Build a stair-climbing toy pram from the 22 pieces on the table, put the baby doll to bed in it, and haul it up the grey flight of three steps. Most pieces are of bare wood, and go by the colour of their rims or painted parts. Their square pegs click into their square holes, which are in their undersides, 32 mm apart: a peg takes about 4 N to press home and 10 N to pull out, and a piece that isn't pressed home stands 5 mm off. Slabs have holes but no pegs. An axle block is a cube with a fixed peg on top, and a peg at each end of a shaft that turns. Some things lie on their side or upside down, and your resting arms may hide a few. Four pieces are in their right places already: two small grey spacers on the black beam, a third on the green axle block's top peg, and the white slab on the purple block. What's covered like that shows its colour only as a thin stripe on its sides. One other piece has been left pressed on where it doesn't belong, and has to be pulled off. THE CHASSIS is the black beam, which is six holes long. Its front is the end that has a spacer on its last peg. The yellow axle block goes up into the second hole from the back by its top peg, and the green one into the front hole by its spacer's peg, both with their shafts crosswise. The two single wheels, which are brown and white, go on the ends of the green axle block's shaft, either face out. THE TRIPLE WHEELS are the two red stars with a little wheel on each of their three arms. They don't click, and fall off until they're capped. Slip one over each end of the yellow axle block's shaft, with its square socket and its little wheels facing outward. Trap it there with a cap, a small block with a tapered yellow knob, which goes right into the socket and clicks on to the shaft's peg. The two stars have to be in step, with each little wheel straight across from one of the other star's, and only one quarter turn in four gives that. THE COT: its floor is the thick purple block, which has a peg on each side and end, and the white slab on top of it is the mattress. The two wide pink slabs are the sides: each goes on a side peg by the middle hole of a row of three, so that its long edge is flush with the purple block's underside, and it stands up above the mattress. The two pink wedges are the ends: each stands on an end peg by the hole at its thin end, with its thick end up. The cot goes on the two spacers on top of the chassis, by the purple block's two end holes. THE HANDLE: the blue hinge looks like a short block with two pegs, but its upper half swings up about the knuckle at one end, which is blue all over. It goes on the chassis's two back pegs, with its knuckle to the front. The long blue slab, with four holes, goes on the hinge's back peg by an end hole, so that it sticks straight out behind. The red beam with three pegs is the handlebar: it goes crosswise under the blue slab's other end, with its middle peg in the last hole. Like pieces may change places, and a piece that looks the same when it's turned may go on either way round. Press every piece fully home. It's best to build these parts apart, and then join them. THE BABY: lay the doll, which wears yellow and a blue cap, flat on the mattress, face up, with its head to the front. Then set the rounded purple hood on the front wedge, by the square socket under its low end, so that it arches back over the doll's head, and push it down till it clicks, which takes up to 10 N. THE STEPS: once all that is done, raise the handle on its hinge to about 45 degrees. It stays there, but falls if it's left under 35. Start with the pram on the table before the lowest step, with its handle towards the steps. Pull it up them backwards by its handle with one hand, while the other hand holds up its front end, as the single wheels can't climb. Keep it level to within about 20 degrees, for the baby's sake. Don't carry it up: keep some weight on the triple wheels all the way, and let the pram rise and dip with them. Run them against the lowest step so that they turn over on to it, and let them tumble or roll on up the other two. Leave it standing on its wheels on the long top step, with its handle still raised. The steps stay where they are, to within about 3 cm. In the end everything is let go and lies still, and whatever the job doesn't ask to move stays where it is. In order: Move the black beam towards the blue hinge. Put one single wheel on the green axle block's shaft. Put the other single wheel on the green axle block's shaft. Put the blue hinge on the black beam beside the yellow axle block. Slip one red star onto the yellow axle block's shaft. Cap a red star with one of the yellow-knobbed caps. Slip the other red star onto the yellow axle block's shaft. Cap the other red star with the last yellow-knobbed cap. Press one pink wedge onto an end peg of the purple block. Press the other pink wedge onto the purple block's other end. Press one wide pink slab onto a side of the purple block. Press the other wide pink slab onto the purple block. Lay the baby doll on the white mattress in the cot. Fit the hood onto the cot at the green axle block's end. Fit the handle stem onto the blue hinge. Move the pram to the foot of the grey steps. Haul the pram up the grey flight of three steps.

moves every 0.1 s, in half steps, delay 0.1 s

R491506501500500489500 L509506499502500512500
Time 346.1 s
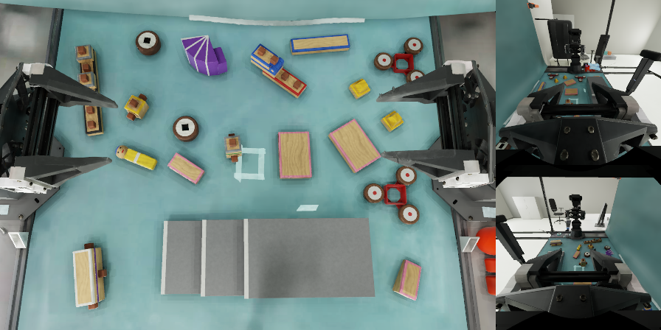C578 R543599281401510501501498600067 L460599278600505496496497400066

R481514498499500476500 L520514498501500524500
R468518499500500459500 L534516497502502542500
R461518499499500445500 L538518497503502554500
R466524499500500433500 L535526500504502567500
R473524497498498428500 L530526502505502574500
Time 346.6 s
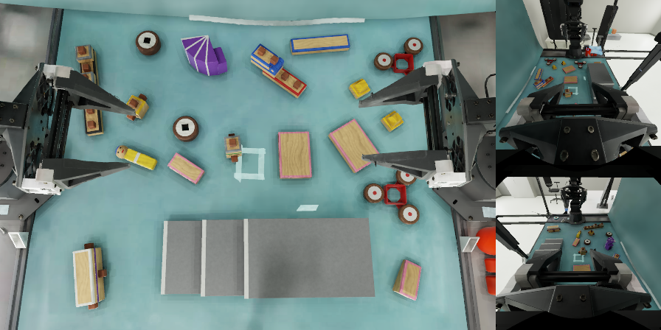C578 R538606282408539502501499600067 L465605278594534495496496400066

R486518496500498424500 L516522503506502579500
R499516497498498423500 L505518504506502579500
R512504498500500424500 L491508507505500576500
R520494500499500426500 L482500507503500575500
R526484500500500433500 L475492509503500569500
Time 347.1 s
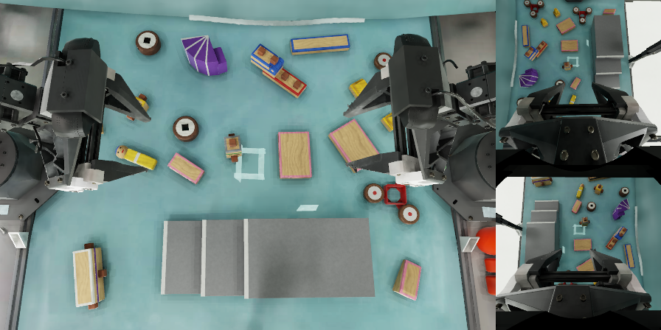C578 R538614281448585500499500600067 L465613278556583496497497400066

R528478501501500442500 L473486508504500562500
R526474500501500452500 L473478506502500551500
R522470499499500461500 L478474506502500542500
R518472499500502470500 L482476506502500531500
R513474501500502478500 L488476503501500522500
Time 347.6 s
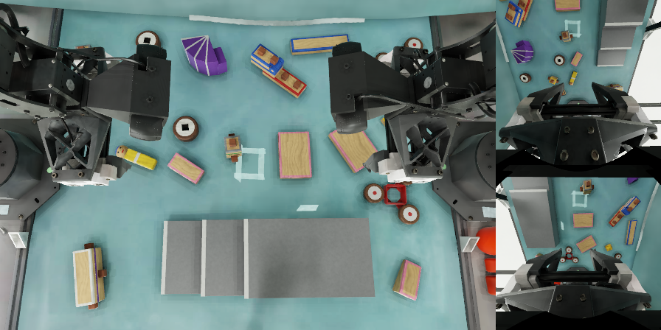C578 R545613281491600499499501600067 L458612280512599497499497400066

R506478501499500491500 L494480504502500510500
R502480501 L497484501
R500484500 L499486502
R500484500 L500488500
R498484499 L503486499
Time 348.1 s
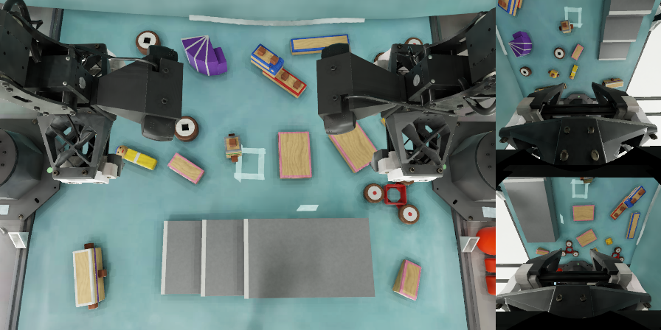C578 R546612281497600499499501600067 L457611280506600498499498400066

R498484499 L503486499
R498484499 L502488501
R498484499 L503486499
R498484499 L500488500
R498486499 L502486501
R498484499 L502486501
R500486500 L503486499
R498484499 L501488498
R498486499 L497500516502512496500
R500486500 L490514533503524499500
R498484499 L477540560504544500500
R498484499 L465556577504558500500
R498484499 L451568585504566500481
R499484497 L440574585504570502481
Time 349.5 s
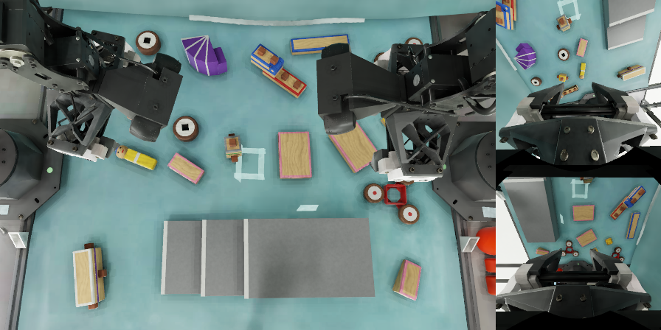C578 R546612281497600499499501600067 L453620291504600499468500405062

R498484499 L428578578504574502489
R500488500 L421580573503574503500
R500488500 L414578559501574503500
R500488500 L409578550501574503500
R500488500 L412572534499570502500
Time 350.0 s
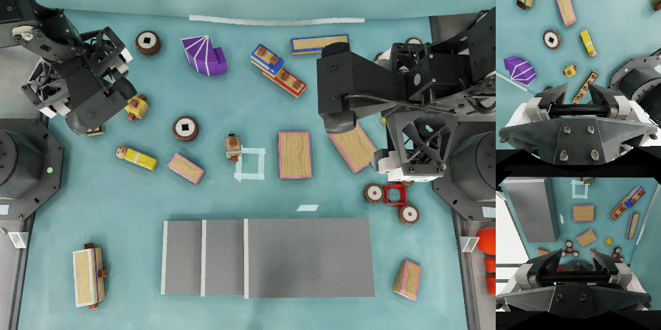C578 R546611281497600499499501600067 L436638309500600499419499442047

R500488500 L416566525499564502500
R500488500 L430560511500550500500
R500488500 L441556505498540499500
R500488500 L466550499498524499500
R501490498 L484544497500508500500
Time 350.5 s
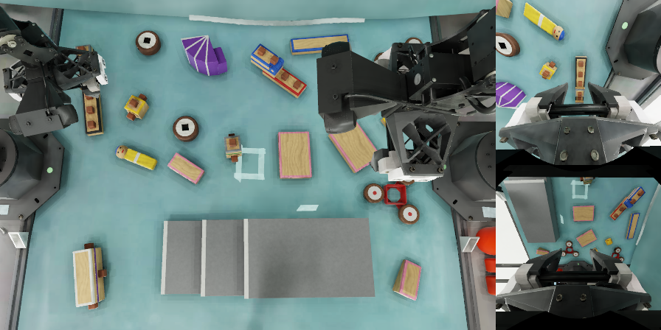C578 R546611281497600499499501600067 L420652315499600500402499481047

R501490498 L496528494
R500490500 L498514495
R502490501 L497504492
R502490501 L497504492
R501490498 L497502492
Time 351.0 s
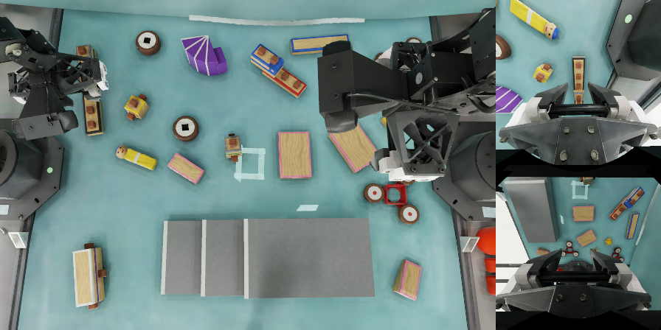C578 R546611281497600499499501600067 L420657316499600500402499483047

R500494500 L497502492
R500494500 L499500493
R502494501 L499500493
R500494500 L499500493
R501494498 L498500495
R501494498 L498502495
R501494498 L498500495
R500494500 L498500495
R500494500 L498502495
L498502495
L498500495
R500496500 L498500495
L498500495
L498500495
L498500495
L496502494
L501514487496500500500
L506526481
L504534480
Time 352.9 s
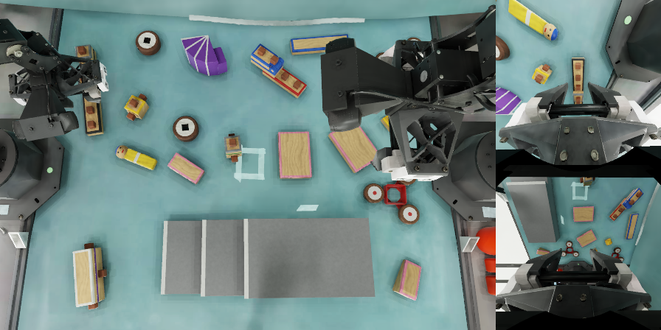C578 R546610281496600499499501600067 L419658315499600499402499482047

L502538479495502502500
L499534487
L499532491
L499530493
L499530493
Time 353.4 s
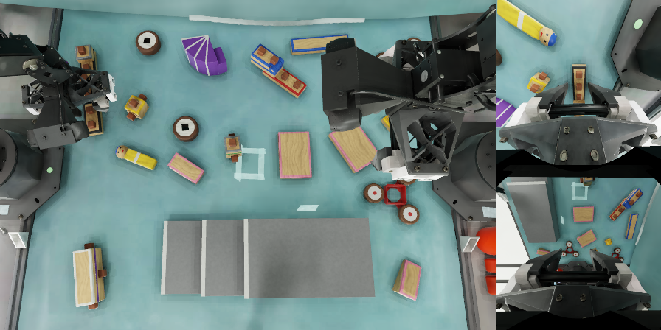C578 R546610281495600499499501600067 L420666313499600498402498482047

L496518494
L496508498502502501500
L494502498
L495502496
L496502494
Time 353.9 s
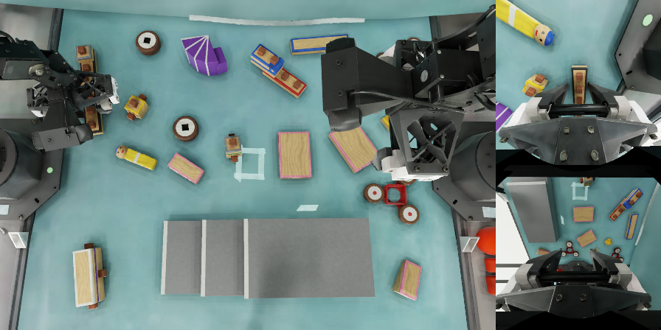C578 R546610281495600499499501600067 L420668314499600499402498482047

L496500494
L496502494
L496502494
L496500494
L495502491
L498500495
L496502494
L498500495
L498500495
L498500495
L496500494
L498500495497502501460
L498500495497502501460
L498500495500502500467
L500500496500502500470
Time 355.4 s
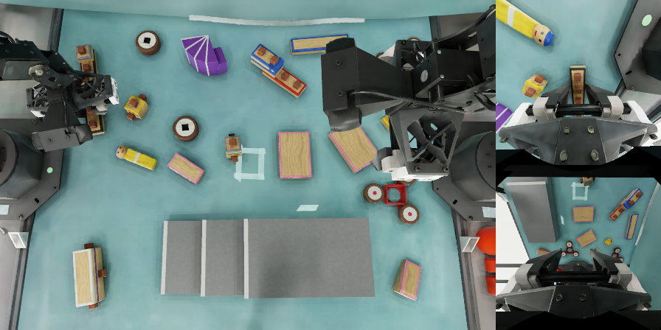C578 R546610281495600499499501600067 L420668313498600499402498482031

L499500497500502500470
L497500497499502502470
hold
L497500497
L500500496
L498500495
L500500496
hold
L500500496
L500500496
L498500495
L498500495
L499500497
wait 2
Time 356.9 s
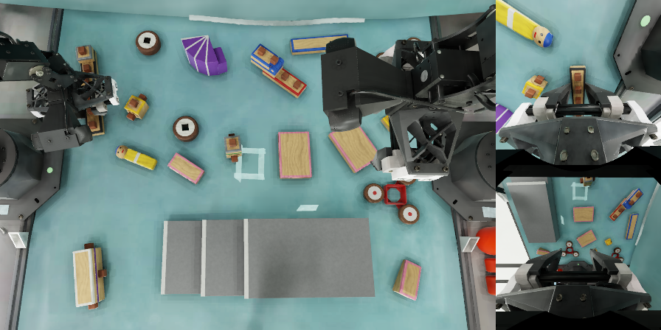C578 R546610281495600499499501600067 L420668313498600499401498483031

hold
L498488499
L498476499
L508456506501490498490
L521440513502480496490
L533436520502466496490
L539440521503456497490
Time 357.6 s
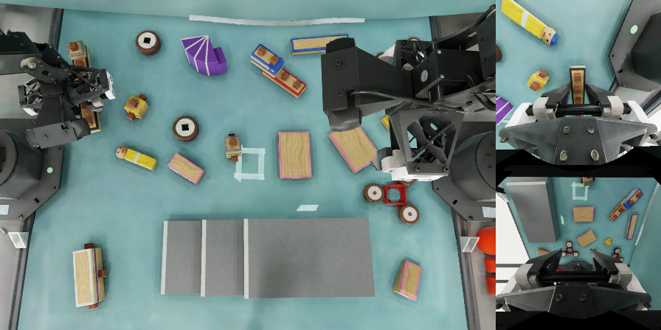C578 R546610281495600499499501600067 L420662313497600497403496475031

L543444522503452497490
L544444523504450495490
L541444522504450495490
L542446520503450497490
L542444518502452496490
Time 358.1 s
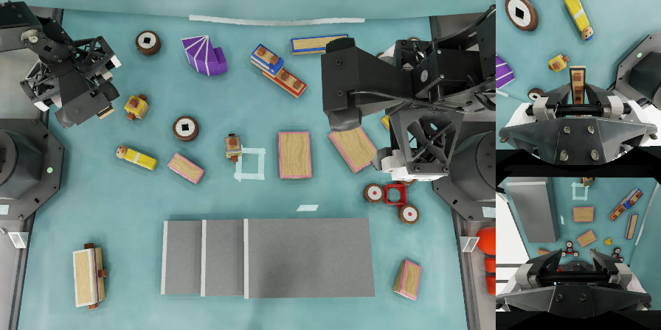C578 R546610281495600499499501600067 L428650316498600497423497436031

L540444517502452496490
L535448515502456496490
L532454511502460496490
L528472512502470496490
L524486510502478494490
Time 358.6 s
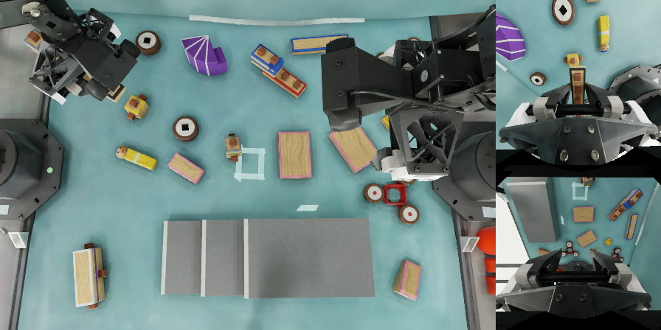C578 R546610281495600499499501600067 L433642317499600496447496415031

L518500510504488495490
L514506508504494495490
L513504505
L507502505
L506498502
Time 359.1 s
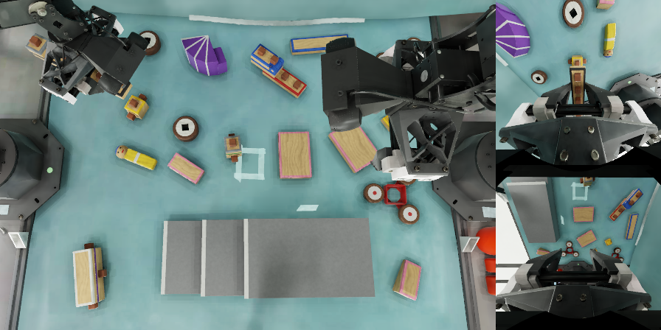C578 R546610281495600499499501600067 L435643317500600497453497412031

L503498503
L505496504
L503498503
L503496503
L503496503
L505496504
L503496503
L503496503
L505496504
L505496504
L505496504
L505496504
L527512483501500498490
L548526464
L547524470
L533518490501502494490
L520510509501498492490
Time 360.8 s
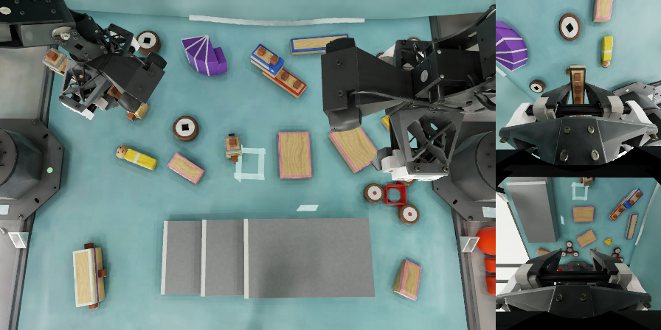C578 R546610281495600499499501600067 L441647312499600497453497412031

L518508514503498493490
L512512514502498494490
L505518509
L503518508
L501518507
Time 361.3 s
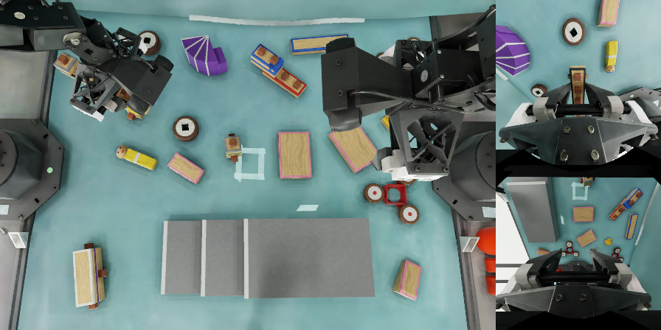C578 R546610281495600499499501600067 L444651313502600497453498412031

L501518507
L501518507
L501512507
L501504507
L501498507
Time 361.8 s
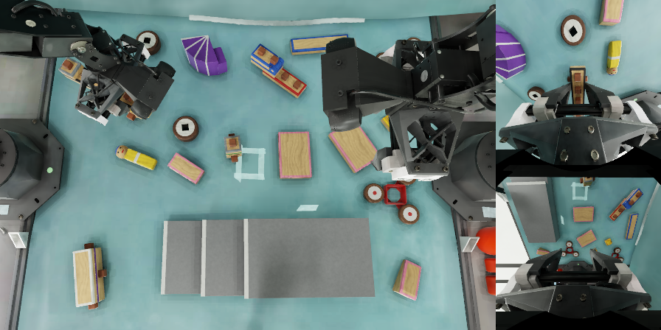C578 R546610281495600499499501600066 L444655313502600497453498412031

L499498506
L501496507
L501496507
L501496507
L501496507
L501496507
L501494507
L501494507
L501496507
L504494506
L502494505
L502494505
L502494505
L502494505
L502496505
L502494505
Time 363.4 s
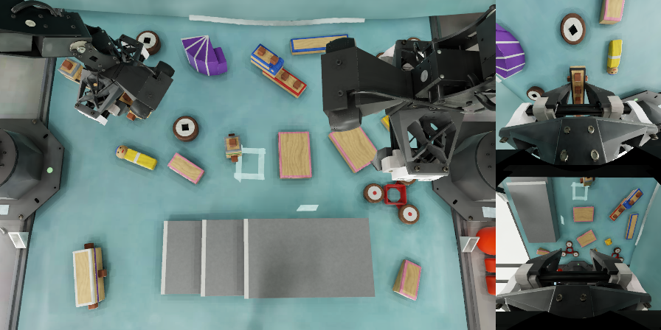C578 R546610281495600499499501600066 L443655313502600497453498412031

L503494503
L503494503
L503496508504500500490
L502500510
L502500510
L506500507
L504502506
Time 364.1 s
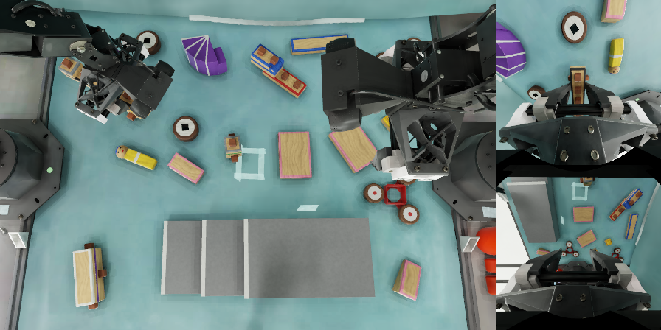C578 R546610281495600499499501600066 L443655314502600498453499412031

L505502504
L502502505
L503500503
L502500501
hold
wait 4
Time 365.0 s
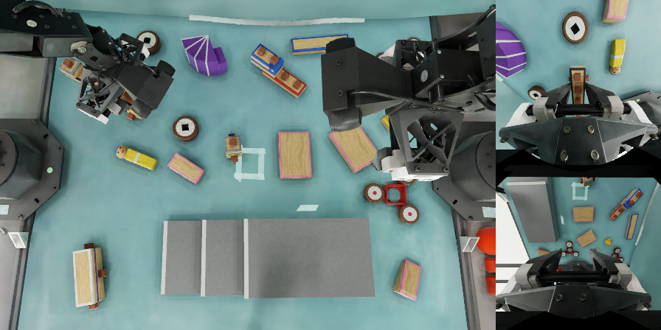C578 R546610281495600499499501600066 L443656314502600498453500412031

hold
L503500499
hold
L501502498502498501490
hold
L501504498
L498504499
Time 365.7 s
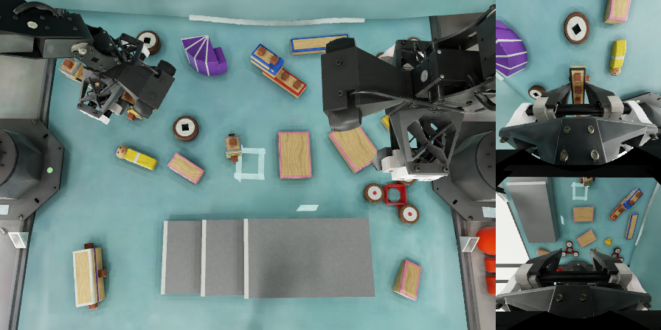C578 R546610281495600499499501600066 L444656314502600500455501411031

L498504499
L499502497
L497502497497502501490
L496502494
L495502496
L499502497
L497502497
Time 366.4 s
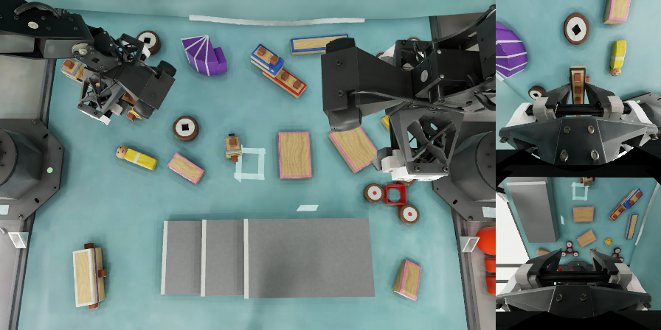C578 R546610281495600499499501600066 L444656314502600499454500411031

L497502497
L496502498
L496502498
L497502497
L497502497
L497502497
L496502498
L497502497
L497502497
L497502497
L497502497
L497502497
L496502498
L496502498
L496504498
L496504498
L494506498501500503490
L494504498
L496504498
L496504498
L497504497
L497504497
L499502497
L501500498498500499490
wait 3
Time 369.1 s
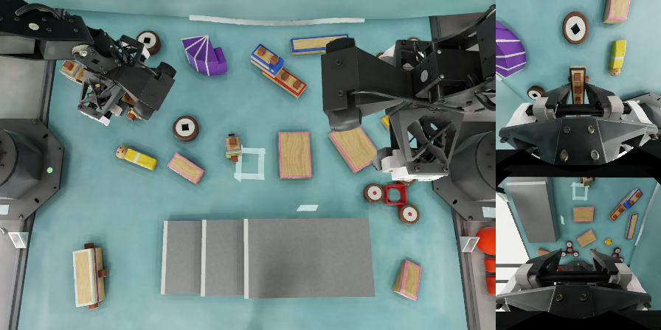C578 R546610281495600499499501600066 L443656314502600499455500411031

hold
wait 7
L498504499499500502490
L496506498500500504490
L496508498
L500506500
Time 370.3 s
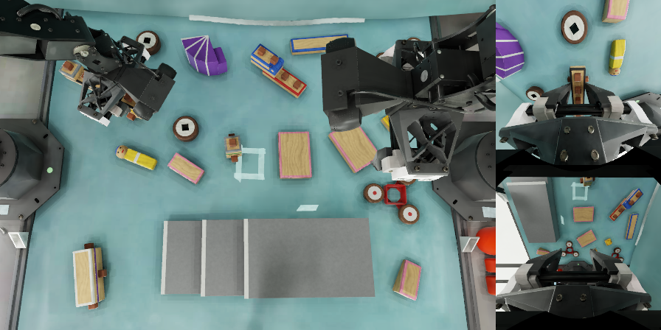C578 R546610281495600499499501600066 L443657314500600499454499411031

L498506499
L503506499
L501508498
L497510497
L497508497
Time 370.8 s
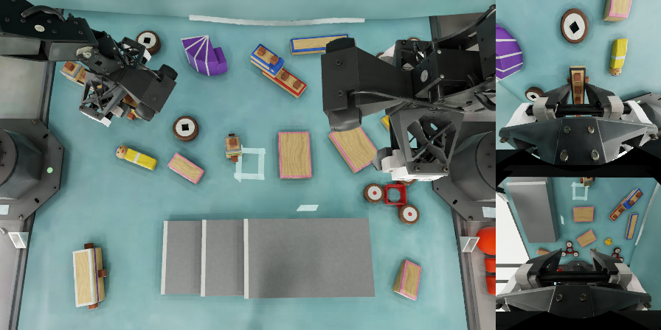C578 R546610281495600499499501600066 L443658314500600499454499411031

L498506499
L499504497
L497504497
L501500498
L503496499499500497490
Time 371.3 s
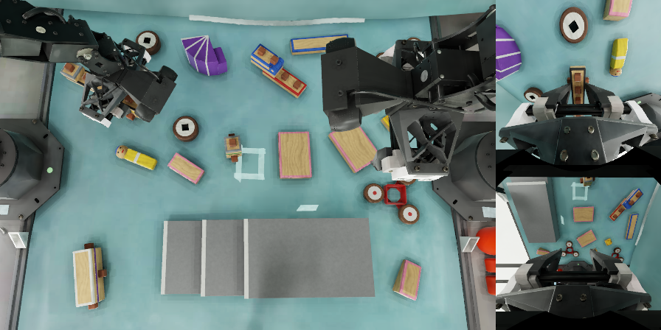C578 R546610281495600499499501600066 L443659314500600498454499411031

L503496497
L503496499
L502496501
hold
L504498502
L502496501
L502496501
L499502502
L497506501498500499490
L499508502
L497510501
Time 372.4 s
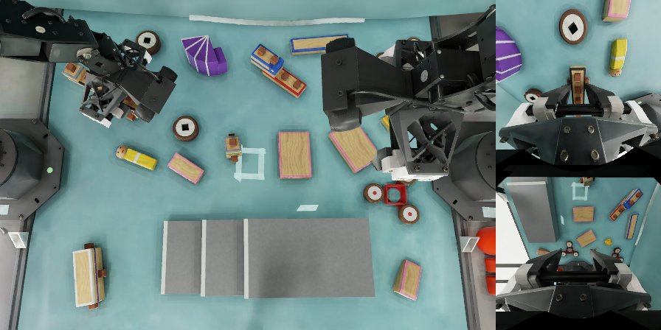C578 R546610281495600499499501600066 L443659313501600498453499412031

L492512499497498503490
L487516495496498505490
L482520492497500507490
L480522491496500509490
L482518492497498507490
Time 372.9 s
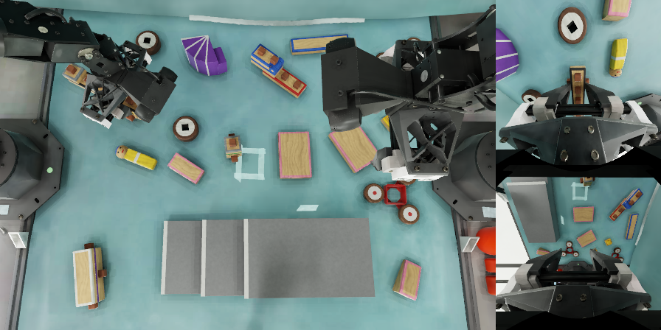C578 R546610281495600499499501600066 L443660313501600497453497412031

L484516491498498506490
L485516494497500507490
L484516491497500507490
L494504498499500502490
L507494503503500497490
L506496502
L504496502
L504496502
L502496501
L504496502
L504496502
L504496502
hold
L504496502
L502496501
L502496501
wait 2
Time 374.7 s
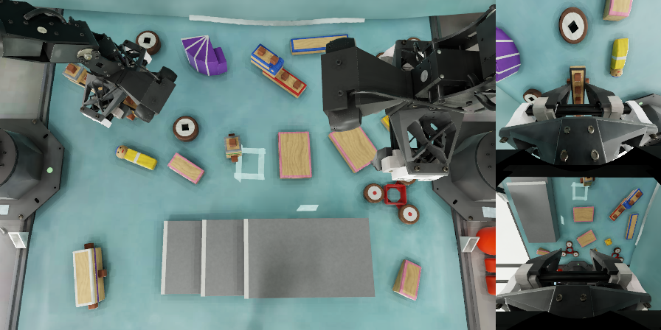C578 R546610281495600499499501600066 L443660314501600498453499412031

hold
R520504500502500496500 L503484499
R539508499501500494500 L503470499
R561514500501500492500 L522456505501496498490
R570516499501500492500 L541448511502492496490
R559516499501500492500 L572456515503486493490
R546514498501500494500 L588468518501484492490
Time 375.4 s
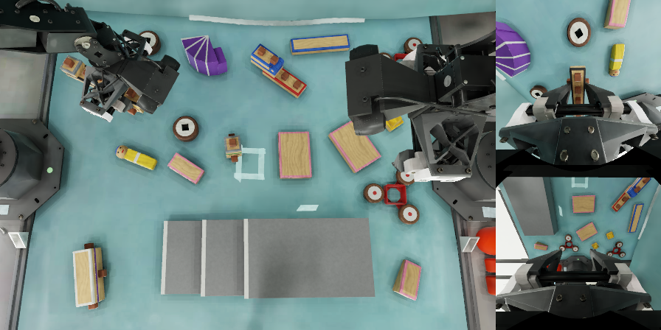C578 R556612281500600499499501600066 L448652315504600499459500409031

R528510497 L599482514501484492490
R516506498 L600486514501482492490
R507504499 L605488510499482491490
R505504498 L605490508499482491490
R505502498 L607492504500482489490
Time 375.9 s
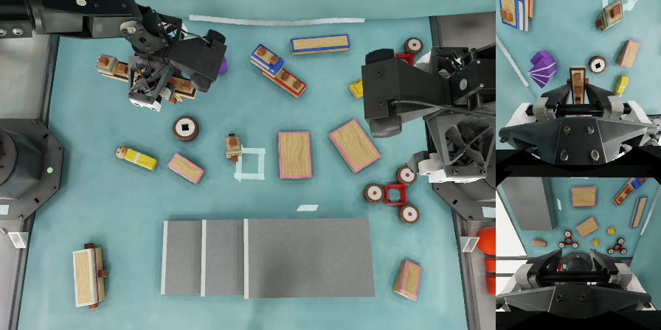C578 R559613281501600499499501600066 L468649318509600500472503404031

R505504498 L607492500500480489490
R505502498 L607492493498482488490
R504502500 L607492493498482488490
R505502498 L607496489497482488490
R505504498 L608496487497480488490
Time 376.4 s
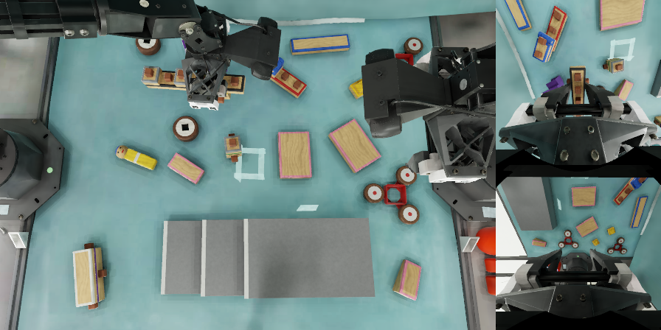C578 R559613281501600499499501600066 L492648317517599502489503401031

R505504498 L606496480497480488490
R503502497 L606496476497482486490
R505504498 L596496473497484488490
R503502497 L587498474497486488490
R505504498 L564510482496488490490
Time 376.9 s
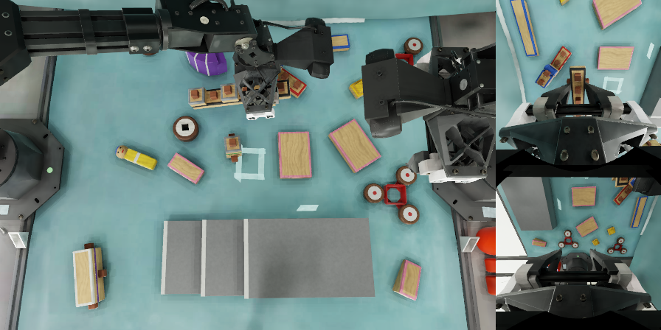C578 R559613281501600499499501600066 L513650313524597502505501400031

R505502498 L545516486498494490490
R505502498 L527518494501496494490
R505504498 L518514499
R505504498 L513502501
R503502497 L509496499
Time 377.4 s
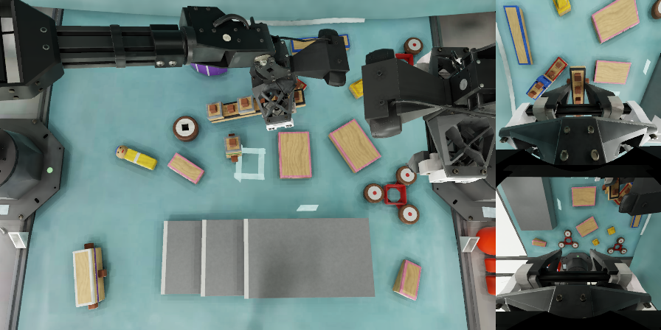C578 R559613281501600499499501600066 L518655311526597501509499400031

R503502497 L507492499
R505502498 L507492499
R504504500 L507492499
R503502499 L505492498
R503502497 L507492499
R503502497 L506492501
R503502497 L507490499
R503502497 L506490501
R503504497 L505490498
R504502500 L507490499
R505504498 L507490499
R504504500 L507496499500502496490
R503502497 L508502497500504496490
R503504497 L508508497
